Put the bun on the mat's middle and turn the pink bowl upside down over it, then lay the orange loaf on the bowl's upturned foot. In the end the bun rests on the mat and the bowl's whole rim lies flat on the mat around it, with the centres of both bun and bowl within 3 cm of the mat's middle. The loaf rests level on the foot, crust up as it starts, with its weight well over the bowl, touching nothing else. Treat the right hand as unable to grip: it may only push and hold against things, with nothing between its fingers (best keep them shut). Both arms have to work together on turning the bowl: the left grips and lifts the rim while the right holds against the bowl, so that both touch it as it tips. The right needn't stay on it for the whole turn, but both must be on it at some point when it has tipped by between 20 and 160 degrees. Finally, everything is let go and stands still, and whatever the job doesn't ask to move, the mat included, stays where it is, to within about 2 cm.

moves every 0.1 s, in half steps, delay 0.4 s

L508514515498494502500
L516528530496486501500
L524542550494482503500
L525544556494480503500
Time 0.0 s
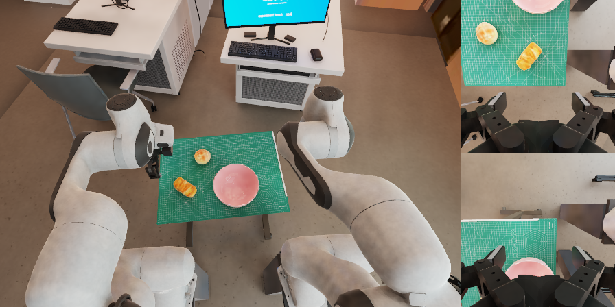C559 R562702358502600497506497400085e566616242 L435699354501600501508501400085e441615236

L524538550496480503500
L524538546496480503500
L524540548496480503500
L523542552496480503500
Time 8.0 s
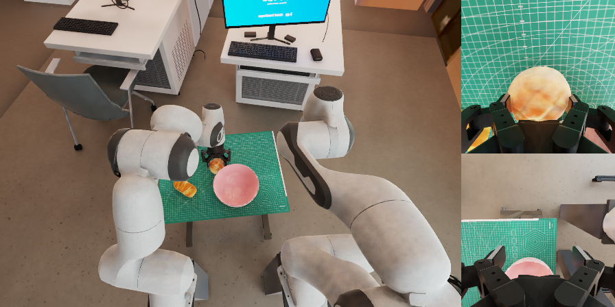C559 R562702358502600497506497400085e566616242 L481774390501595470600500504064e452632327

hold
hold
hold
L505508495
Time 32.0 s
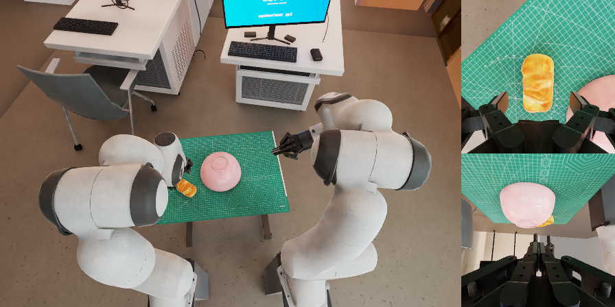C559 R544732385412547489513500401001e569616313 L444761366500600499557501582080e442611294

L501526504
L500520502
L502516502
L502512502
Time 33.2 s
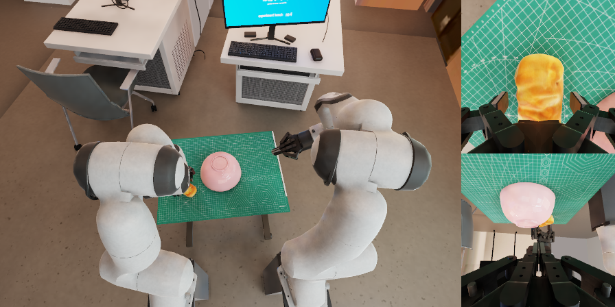C559 R544732385412547489513500401001e569616313 L444778365500600499558501582080e446619311

L502502502500500500460
L502500502500500500460
L502500500500500500460
L502500500500500500460
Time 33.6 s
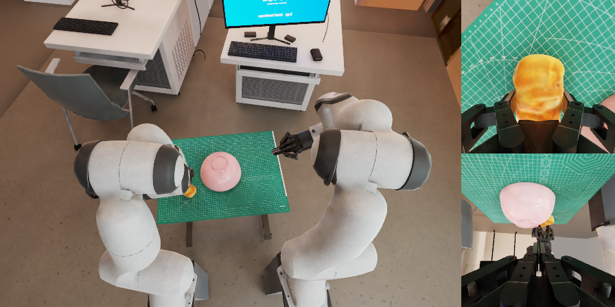C559 R544732385412547489513500401001e569616313 L444779365501600499558500582051e446620312

L502478502
L504454503
L508418501
L506400497
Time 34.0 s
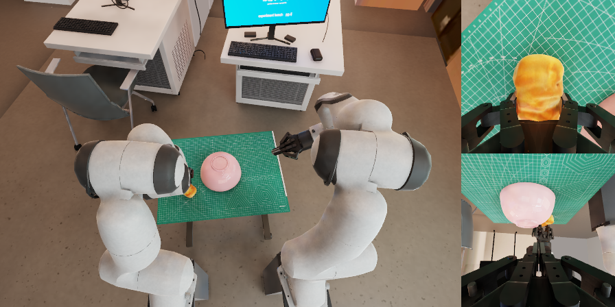C559 R544732385412547489513500401001e569616313 L444779366501600499558500581046e446619311

L508394499
L510396503
L536414517
L561430530
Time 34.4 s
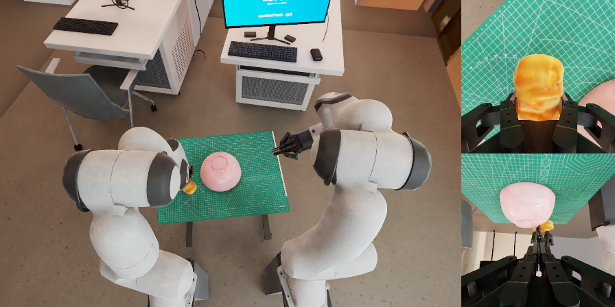C559 R544732385412547489513500401001e569616313 L445768367501600500558500581046e445614301

L572468536
L566494533
L557506530
L560502532
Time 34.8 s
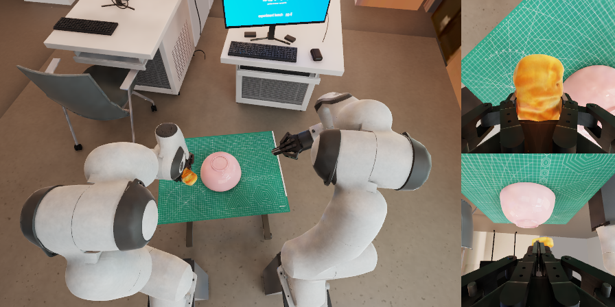C559 R544732385412547489513500401001e569616313 L451748369501600500558499581046e439609283

L562496535
L560500532
L534502519
L530502516
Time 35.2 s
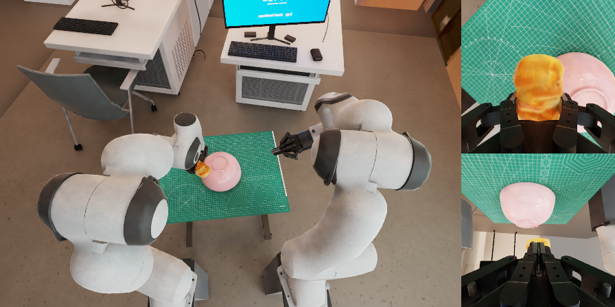C559 R544732385412547489513500401001e569616313 L465746376500600500558500581046e443610288

L528500516
L538500521
L532504514
L521502511
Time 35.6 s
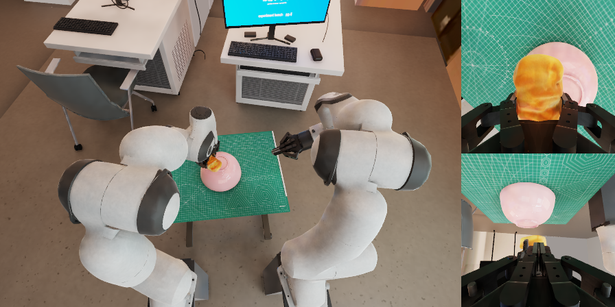C559 R544732385412547489513500401001e569616313 L475746382500600499558500581046e448611293

L511498508
L511502506
L509506505
L511510506
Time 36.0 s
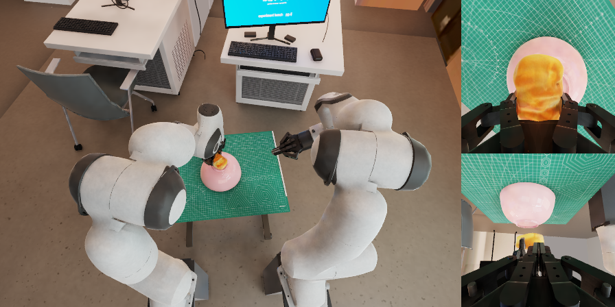C559 R544732385412547489513500401001e569616313 L481746385500600500558500581046e450613297

L513508508
L511508506
L509506505
L506504503
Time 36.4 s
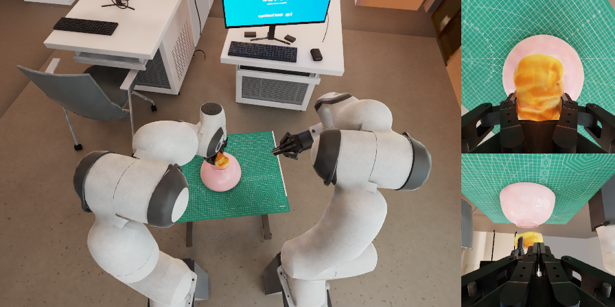C559 R544732385412547489513500401001e569616313 L483747386500600499558500581046e451614298

hold
hold
hold
L498512500
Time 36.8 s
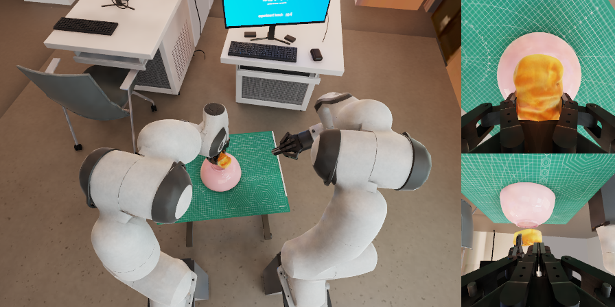C559 R544732385412547489513500401001e569616313 L486748387500600499558500581046e453614300

L496524497
L496528497
L498524500
L500510500
L500506500
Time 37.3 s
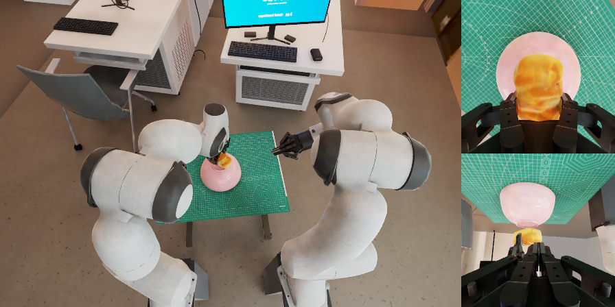C559 R544732385412547489513500401001e569616313 L486750387500600499558500582046e453615301

L500502500500500500540
L500500500500500500540
L500502500500500500540
L500502500500500500531
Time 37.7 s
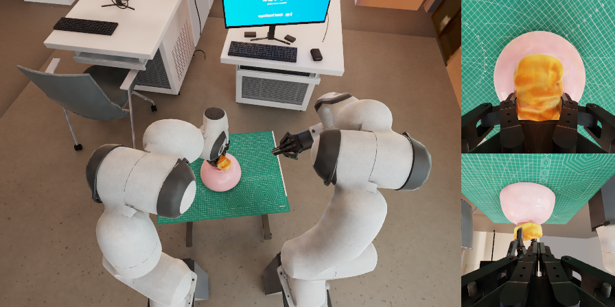C559 R544732385412547489513500401001e569616313 L485754387500600499558500582046e454616303

L500500500500500500522
L500500500500500500512
L500480500
L500460500
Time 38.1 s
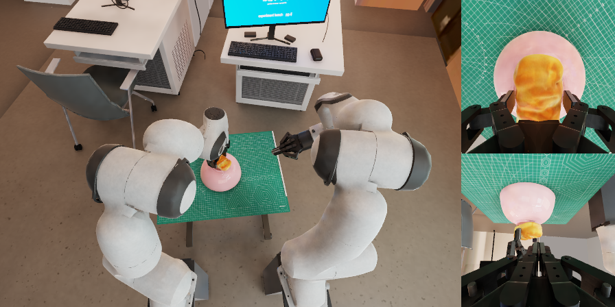C559 R544732385412547489513500401001e569616313 L485754387500600499558500582068e454616303

L492430497
L483416494
L458422484
L438434478
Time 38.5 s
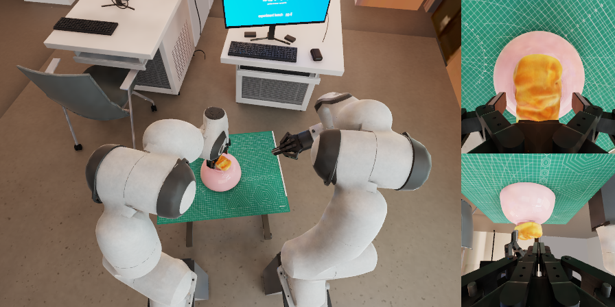C559 R544732385412547489513500401001e569616313 L485752387501600500558500582085e453615302

L427452474
L430458477
L450470481
L466480485
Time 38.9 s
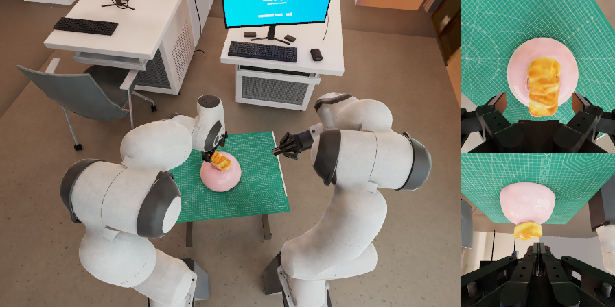C559 R544732385412547489513500401001e569616313 L480736386501600499558500582085e447611291

L485492492
L495498495
hold
hold
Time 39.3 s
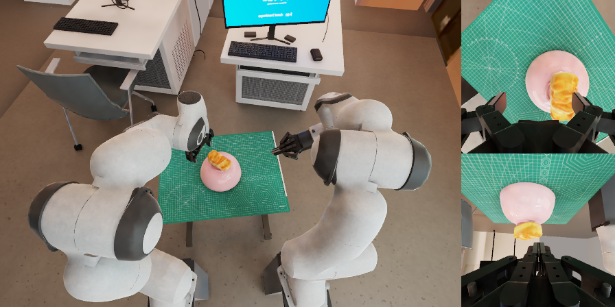C559 R544732385412547489513500401001e569616313 L468728382501600500558500582085e441608281

hold
hold
hold
hold
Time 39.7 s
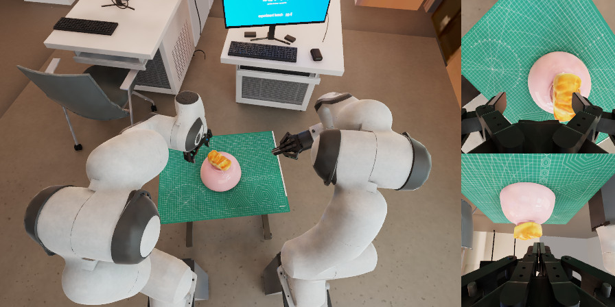C559 R544732385412547489513500401001e569616313 L467727381501600499558500582085e440608280

hold
hold
hold
hold
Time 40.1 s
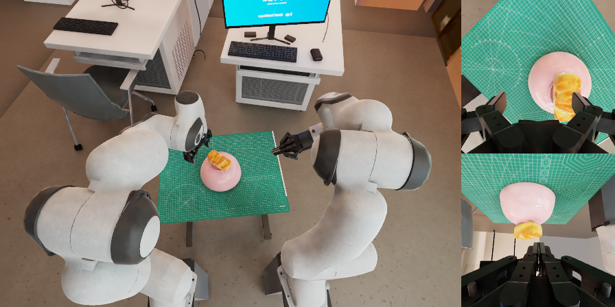C559 R544732385412547489513500401001e569616313 L467727381500600499558500582085e440608280

hold
hold
hold
hold
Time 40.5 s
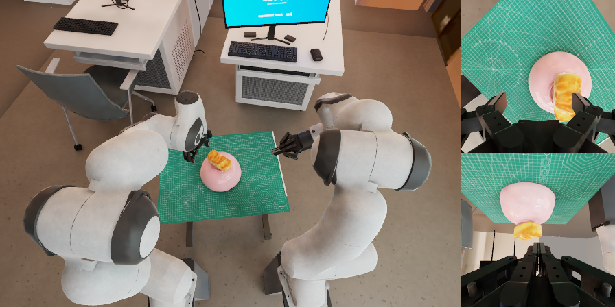C559 R544732385412547489513500401001e569616313 L467727381500600499558500582085e440608280

done
